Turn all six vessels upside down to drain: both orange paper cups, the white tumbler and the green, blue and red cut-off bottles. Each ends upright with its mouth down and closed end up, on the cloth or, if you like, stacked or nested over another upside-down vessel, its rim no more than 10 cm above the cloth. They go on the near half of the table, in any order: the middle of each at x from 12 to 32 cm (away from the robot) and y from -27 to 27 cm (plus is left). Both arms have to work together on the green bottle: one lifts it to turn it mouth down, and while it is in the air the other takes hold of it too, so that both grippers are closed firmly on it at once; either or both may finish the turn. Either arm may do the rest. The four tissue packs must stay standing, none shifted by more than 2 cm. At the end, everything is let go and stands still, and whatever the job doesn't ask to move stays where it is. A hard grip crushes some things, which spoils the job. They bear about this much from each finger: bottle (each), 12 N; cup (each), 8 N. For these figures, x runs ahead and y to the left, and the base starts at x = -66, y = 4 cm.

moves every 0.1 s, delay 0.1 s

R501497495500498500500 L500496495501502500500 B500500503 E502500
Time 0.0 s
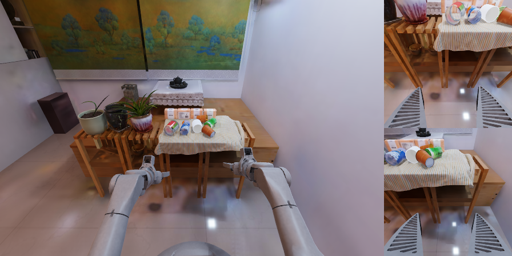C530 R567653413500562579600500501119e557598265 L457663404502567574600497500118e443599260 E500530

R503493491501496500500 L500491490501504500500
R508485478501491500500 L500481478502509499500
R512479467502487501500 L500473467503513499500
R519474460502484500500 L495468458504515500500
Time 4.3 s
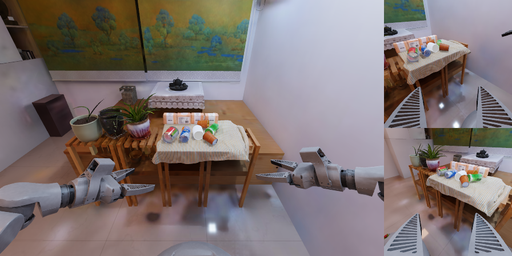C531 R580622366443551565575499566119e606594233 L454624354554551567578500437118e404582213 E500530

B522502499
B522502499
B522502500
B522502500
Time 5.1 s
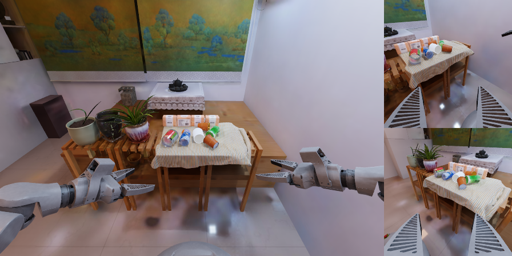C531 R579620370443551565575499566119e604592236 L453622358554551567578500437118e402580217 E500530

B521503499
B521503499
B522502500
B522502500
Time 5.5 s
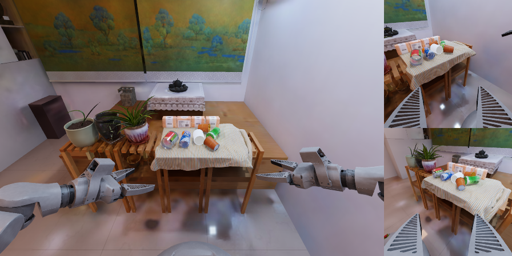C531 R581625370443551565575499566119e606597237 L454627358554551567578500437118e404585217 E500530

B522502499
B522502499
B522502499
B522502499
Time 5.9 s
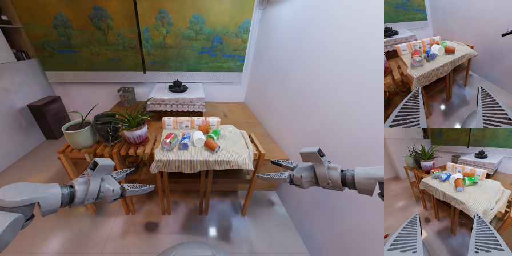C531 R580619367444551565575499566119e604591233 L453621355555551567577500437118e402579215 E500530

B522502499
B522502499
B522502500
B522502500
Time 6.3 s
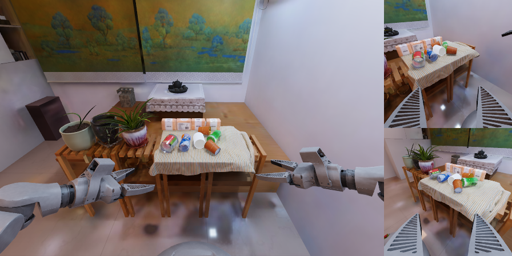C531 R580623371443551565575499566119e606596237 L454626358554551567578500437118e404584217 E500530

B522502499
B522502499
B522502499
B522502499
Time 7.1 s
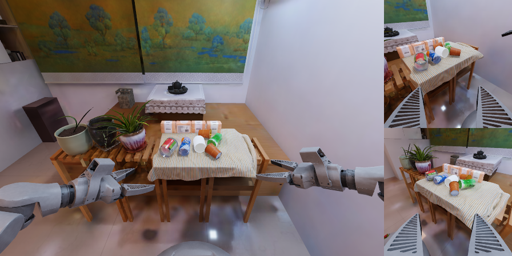C531 R580621369443551564574499567119e607593235 L454623355553551568579500438118e405581213 E500530

B522503500
B522502499
B522502499
B522502499
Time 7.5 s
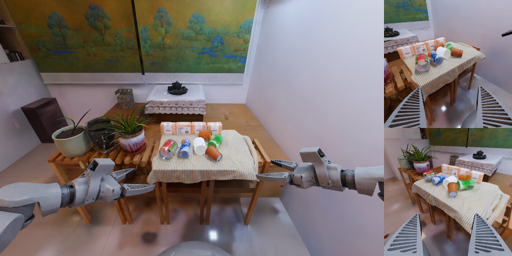C531 R577622370443551565575499566119e602594236 L451624358554551567578500437118e401582217 E500530

B522502499
B522502499
B522502500
B522502500
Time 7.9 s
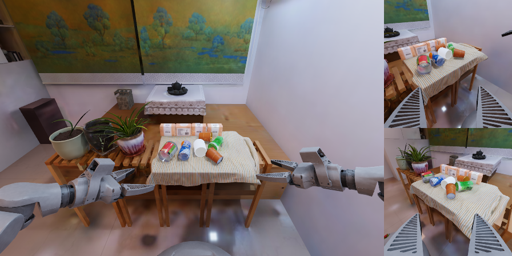C531 R579623372444551565575499566119e604595238 L452625360554551567578500437118e402583219 E500530

B522502499
B522502499
B522502499
B522502499
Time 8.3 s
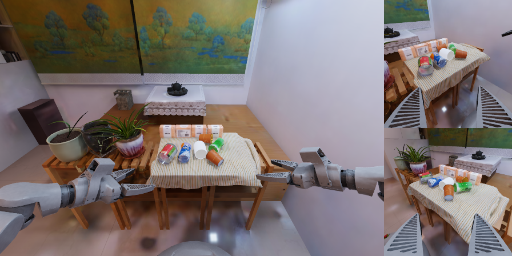C531 R580622372443551565575499566119e606595238 L454625359554551567578500437118e404583218 E500530

B522502499
B522502500
B522502500
B522502499
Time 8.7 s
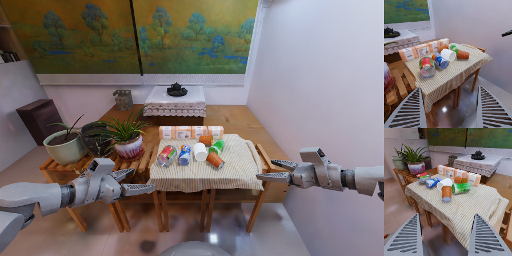C531 R575622369443551565575499566119e600594235 L449624356554551567578500437118e398582216 E500530

B522502499
B522503499
B522503499
B522503499
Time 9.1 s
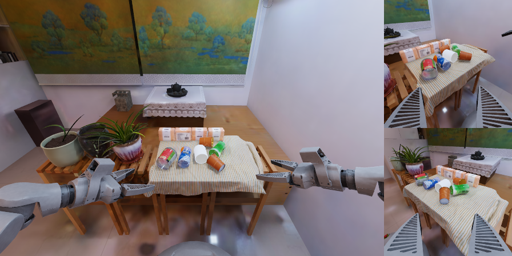C530 R579620373443551564574499567119e605592240 L452622360554551567578500438118e403580219 E500530

B522502499
B522502499
B522502499
B522502499
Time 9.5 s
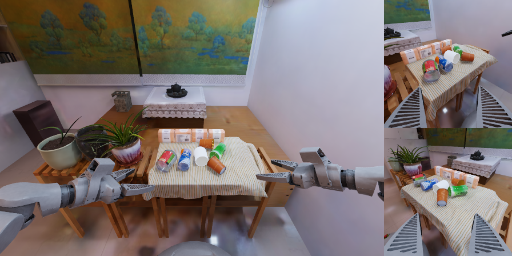C530 R579620371443551564574499567119e606592238 L453622357553551568578500438118e405580215 E500530

B522502499
B521502499
B521502499
B521502500
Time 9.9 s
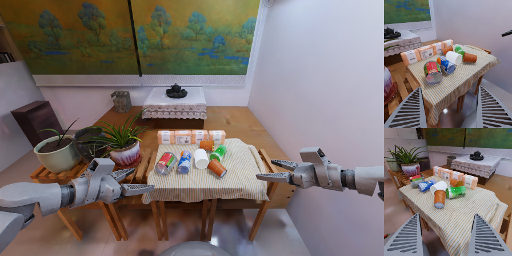C531 R578621371444551565575499566119e603593237 L452623359554551567578500437118e401581218 E500530

B522502500
B522502499
B522502499
B522502499
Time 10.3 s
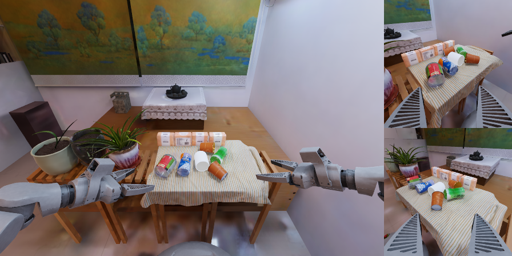C531 R575622373444551565575499566119e599595239 L448625361555551567577500437118e397583220 E500530

B522502499
B522502499
B522502499
B522502499
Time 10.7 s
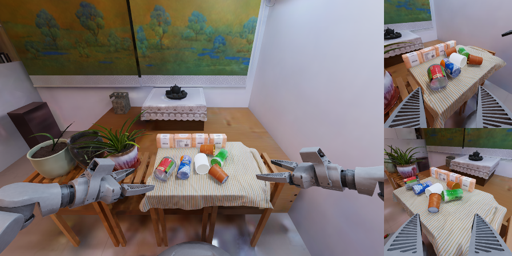C530 R578621369443551565575499566119e603593235 L452623356554551567578500437118e401581216 E500530

B522503500
B522503500
B522503499
B522502499
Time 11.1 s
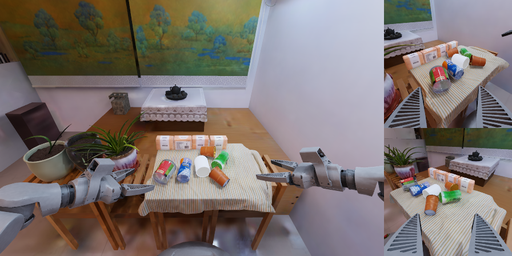C530 R580621372444551565575499566119e605593238 L453624360554551567578500437118e403581219 E500530

B522502499
B522502499
B522502499
B522502499
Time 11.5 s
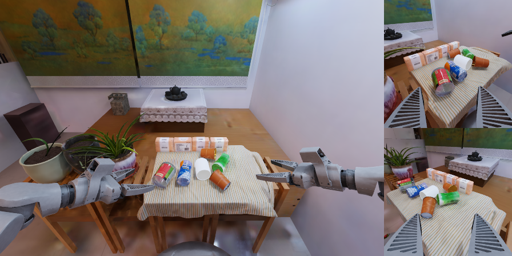C531 R578623371444551565575499566119e603595237 L452625359555551567578500437118e401583218 E500530

B522502500
B522502499
B522502499
B522502499
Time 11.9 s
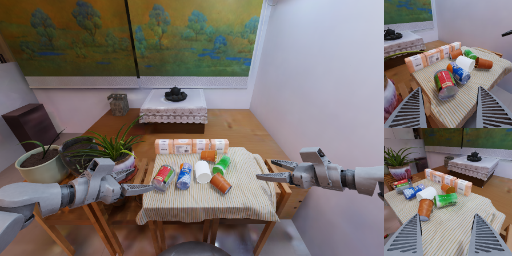C531 R579621370443551565575499566119e605593236 L453623357554551567578500437118e403581217 E500530

B522502499
B522502499
B522502499
B517502500
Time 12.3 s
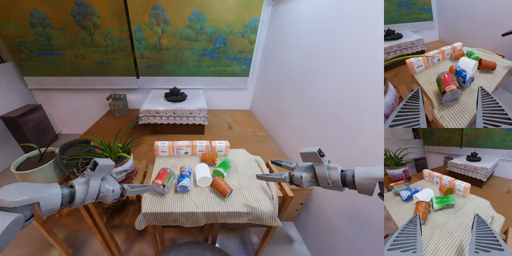C531 R574620374443551565575499566119e600593240 L448623361554551567578500437118e398581220 E500530

B512502500
B507502499
hold
hold
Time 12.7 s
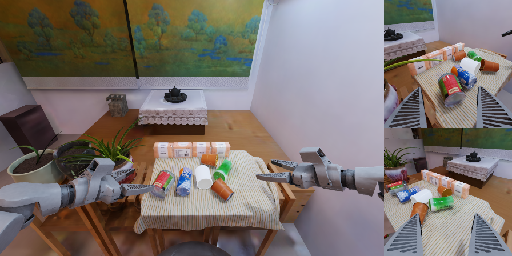C531 R578623370443551565575499566119e604595236 L452625357554551567578500437118e402583216 E500530

hold
hold
R501495499500500500461
R502491497500500500460
R494491496499499500481
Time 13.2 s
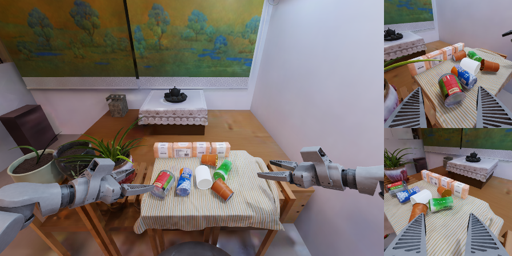C531 R579621370443551565575499566087e604595236 L452625357554551567578500437118e402583216 E500530

R486494496498499499500
R466504495495495496500
R448514494492491494500
R447517492498499491500
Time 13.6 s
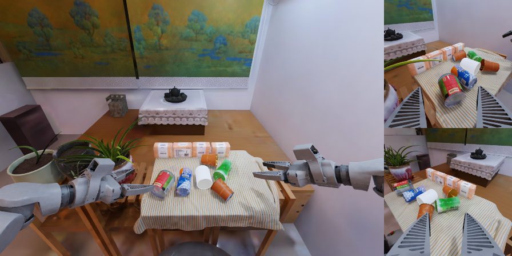C531 R569622367441556559571500571078e605594236 L452625357554551567578500437118e402583216 E500530

R452518491506508490500
R448525480505507495500
R451528476502505498500
R468524484
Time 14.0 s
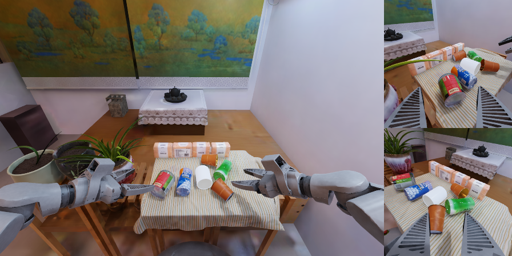C531 R548630362452559565575488565078e597597228 L452625357554551567578500437118e402583216 E500530

R481519492
R492513500
R496509502
R498505502
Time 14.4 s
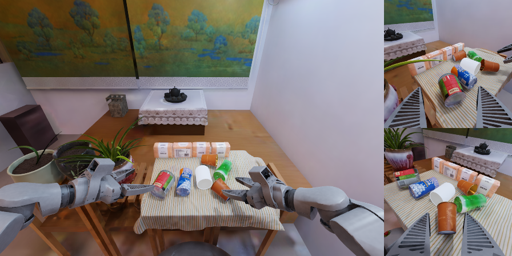C531 R542637359453559566576488564078e593598223 L452625357554551567578500437118e402583216 E500530

R498501502
R499499502
R499499502
R499499502
R499499502
hold
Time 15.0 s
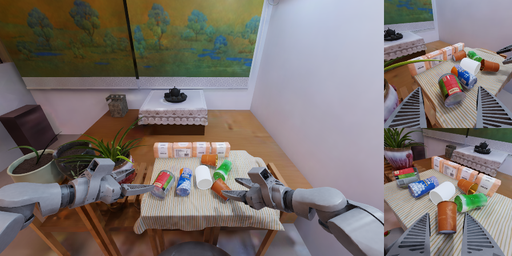C531 R541638359453559566576488564078e592598223 L452625357554551567578500437118e402583216 E500530

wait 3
R498505503500499500494
R497511505500499500494
R495522511
R492530516501499500500
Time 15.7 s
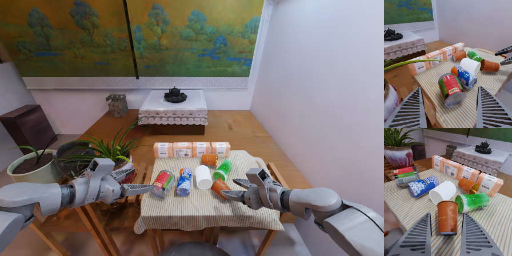C531 R540642361453559565575488565072e592599224 L452625357554551567578500437118e402583216 E500530

R493528516
R495523514
R497515510
R499508507
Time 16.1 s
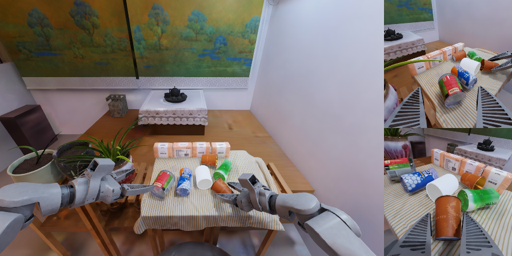C531 R537653366452559565575488566072e589601228 L452625357554551567578500437118e402583216 E500530

R500503504
hold
hold
hold
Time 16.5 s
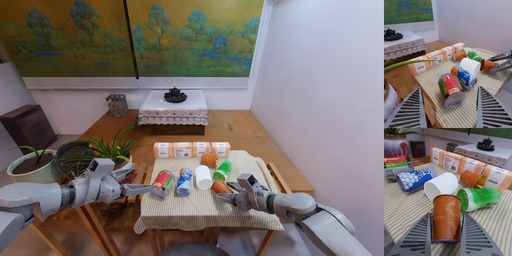C531 R537654368452559565575488565072e589601229 L452625357554551567578500437118e402583216 E500530

hold
R500500500500500500487
R500500500500500500487
R499500499500500500494
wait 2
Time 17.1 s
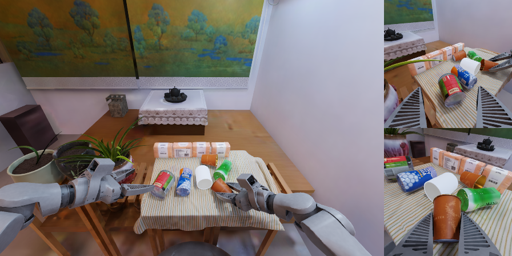C531 R536654368452558566575488565062e589601229 L452625357554551567578500437118e402583216 E500530

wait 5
R501496498500498499500
R502490497501496497500
R505488496505488489500
R508488496509482482500
R506488495513477478500
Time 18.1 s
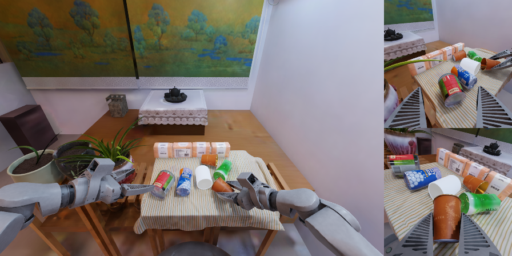C531 R537651366451560563565477573062e595599230 L452625357554551567578500437118e402583216 E500530

R504490495514474476500
R505493494515473475500
R506493495515474476500
R506496493515474475500
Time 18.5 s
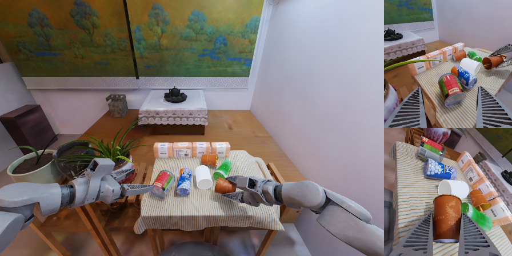C531 R539646365450563559524445580062e612589235 L452625357554551567578500437118e402583216 E500530

R506498493515475475500
R506497494516475475500
R505495495516476474500
R505496494515477474500
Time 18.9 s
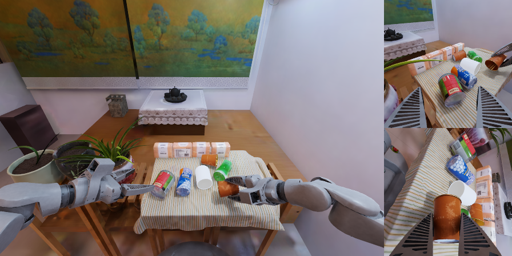C531 R541646362453568557473428564062e623577240 L452625357554551567578500437118e402583216 E500530

R504495496515477474500
R505496496514478474500e507489506
R505495497514479474500e502496503
R504497496513481474500
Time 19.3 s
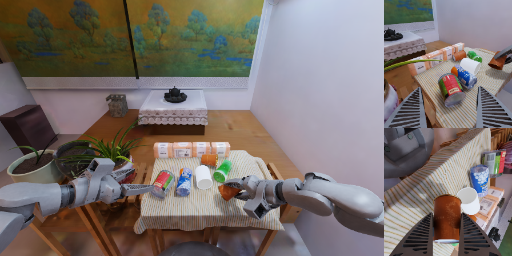C531 R543644361461571559430436531062e628570244 L452625357554551567578500437118e402583216 E500530

R504499494512481473500
R504497498511482472500e497507508
R505497500511483471500e492516507
R500501500510483472500
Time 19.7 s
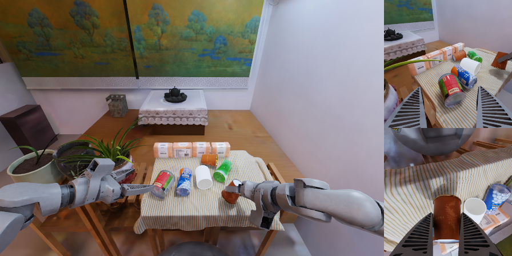C531 R546645358474573563405467499062e628570246 L452625357554551567578500437118e402583216 E500530

R501503502509484471500
R500507506506491483500
R498512508504496494500
R501513504
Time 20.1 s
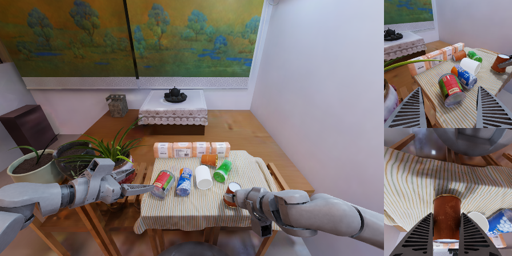C531 R546649357485573567402499480062e623577249 L452625357554551567578500437118e402583216 E500530

R501507501
R502502502
R502501501
hold
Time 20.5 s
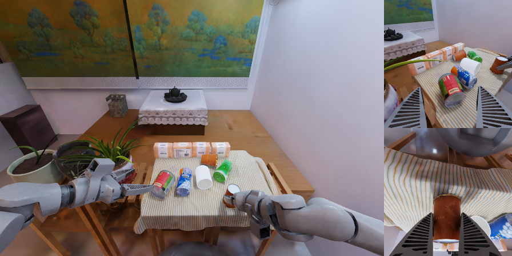C531 R546652358485572567402500479062e622579248 L452625357554551567578500437118e402583216 E500530

Re497504498
R501500501500501500520
R502500501500501500520e501499502
R502499502500501500512e503497503
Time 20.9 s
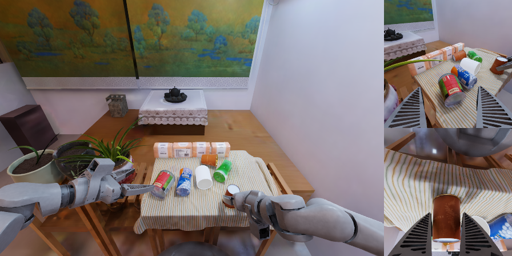C531 R545653357485573567402500479074e621580248 L452625357554551567578500437118e402583216 E500530

R502498503
hold
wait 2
R501493497
R501487494
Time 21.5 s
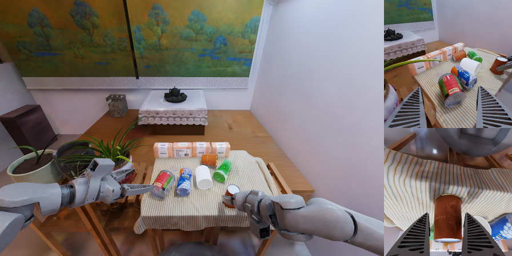C531 R546652358486573567402500480080e622579248 L452625357554551567578500437118e402583216 E500530

R502474491500502501500
R504464489501505503500
R505460498501510505500e502497497
R506463506499514507500e492511503
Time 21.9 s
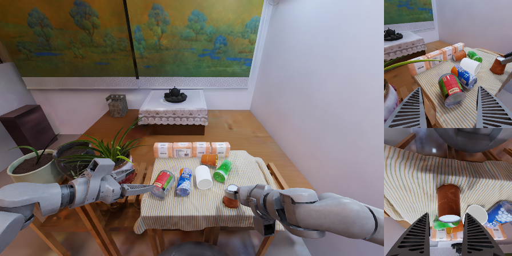C531 R548639356488571569401497486080e625575249 L452625357554551567578500437118e402583216 E500530

R504468519497516510500
R505467534497517511500
R505471537498514508500
R502479531498510506500
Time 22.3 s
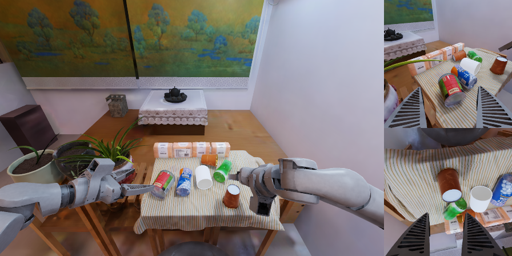C531 R551629363495575566402485510080e620579257 L452625357554551567578500437118e402583216 E500530

R503484528498509504500e516463545
R510480532499509503500e514460544
R514474541499510503500
R510480540497511504500
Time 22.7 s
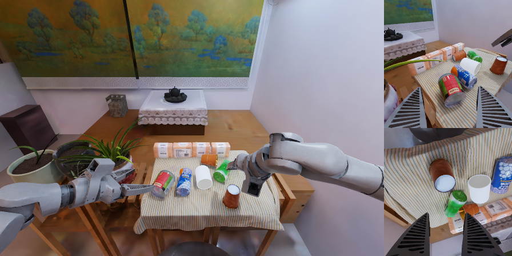C531 R550627371497580560405479523080e622570274 L452625357554551567578500437118e402583216 E500530

R508481548494513505500
R507481555492514506500
R506484558493513505500
R503496551492511504500e472482547
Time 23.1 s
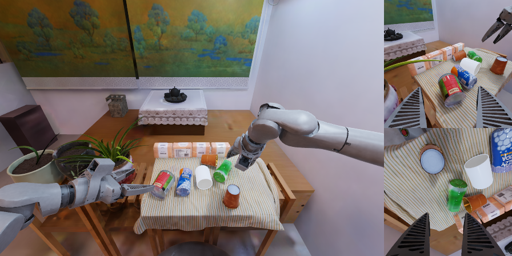C531 R553625387501588548413478543080e618560292 L452625357554551567578500437118e402583216 E500530

R499512539494507502500e475489534
R496519534497503501500
R494526520
R494529511
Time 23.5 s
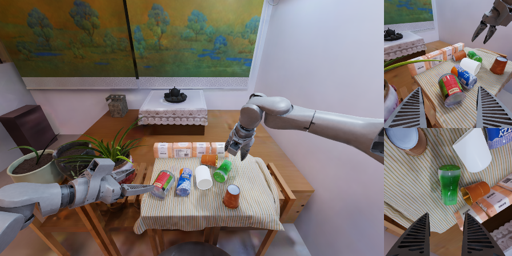C531 R553631402503591540418479553080e608557305 L452625357554551567578500437118e402583216 E500530

R496524504e496498504
R497518500e500494503
R499500505
R500498503
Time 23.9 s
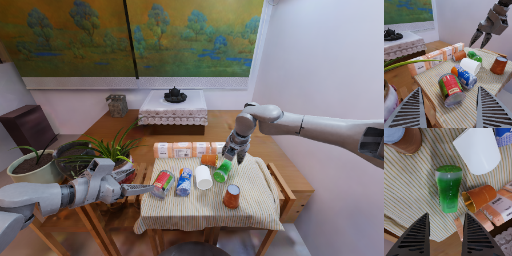C531 R552639404503592540418480553080e606557306 L452625357554551567578500437118e402583216 E500530

hold
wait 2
R499507500501500500494
R498512502501499500494
R495525502501499501500
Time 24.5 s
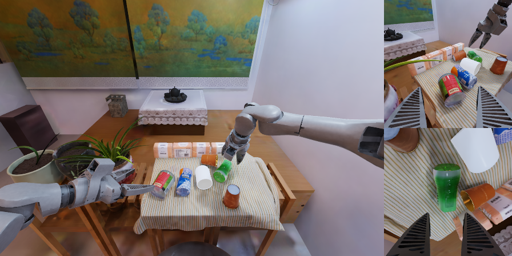C531 R551640405502591541418478553076e606557306 L452625357554551567578500437118e402583216 E500530

R494534503501499501500
R495535501e492507501
R496529501e492505503
R496514505
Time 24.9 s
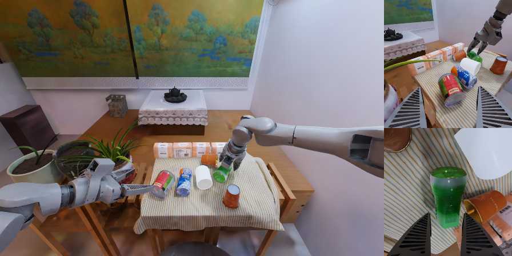C531 R549653406501591541417477552074e603561306 L452625357554551567578500437118e402583216 E500530

R497509503
R500507499
R501504499
R501503499
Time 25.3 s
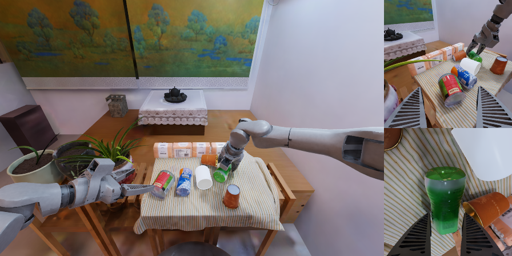C531 R548655407501591542418477552074e601562307 L452625357554551567578500437118e402583216 E500530

R501503499
R501502499
R501502499
hold
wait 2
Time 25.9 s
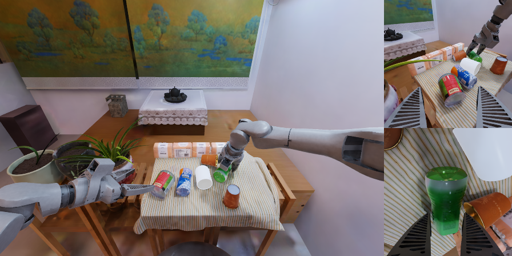C531 R548656407501591542417477552074e601562307 L452625357554551567578500437118e402583216 E500530

hold
R500500500500500500481
R500500500500500500481
R500500500500500500492
hold
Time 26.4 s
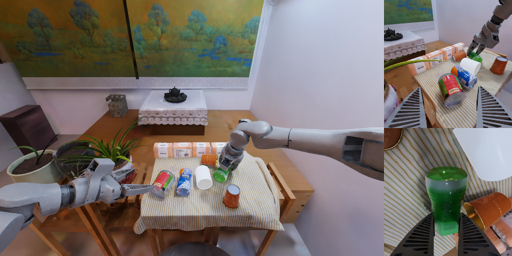C531 R548656407501591542417477552057e601562307 L452625357554551567578500437118e402583216 E500530

hold
hold
R500500500500500500507
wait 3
R501493499 L500500500500500500495
R501486499 L500499500500500500495
R501470499502501503500 L505498501502500500495
R500455499504501507500 L510497502504501499495
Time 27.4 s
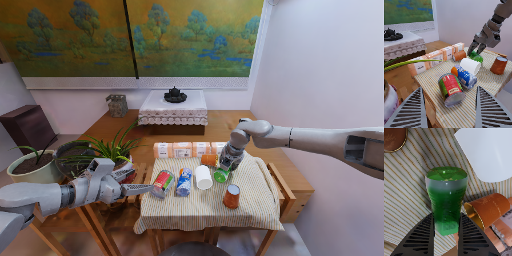C531 R548653405500591542417477551057e604561306 L452625357554550567578500437113e403583215 E500530

R498452498508503517500 L521493504512503499495
R496455498511505525500 L528491505518504500495
R499468492508506528500 L539487506521506501495
R498476490506505529500 L546484508522508502495
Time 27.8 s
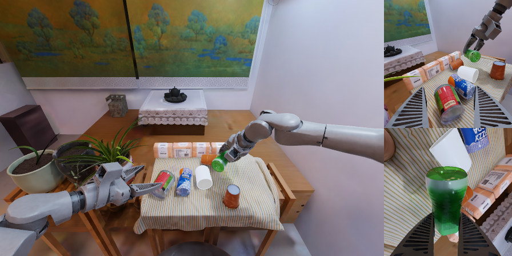C531 R544635405477582552430449550057e617557295 L463622359558537572574512434106e407586213 E500530

R495481489503504530500 L552480511520511504495
R492485487500503531500 L555478514519513507495
R491487487497503532500 L555475517516516510495
R489489486494502532500 L555474518512518512495
